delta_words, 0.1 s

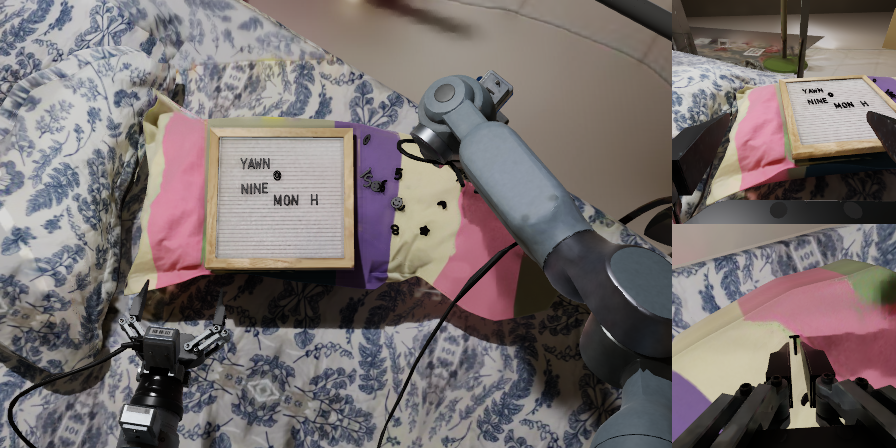R 195 1310 524, 15 98 12, 73 -2 -69, 10. L -207 1205 318, 11 23 97, 99 -2 -11, 101. Camera 1365, 0 95 32, 100 0 0

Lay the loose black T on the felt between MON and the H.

R left 2 down 9 near 2 ccw 1 open 1
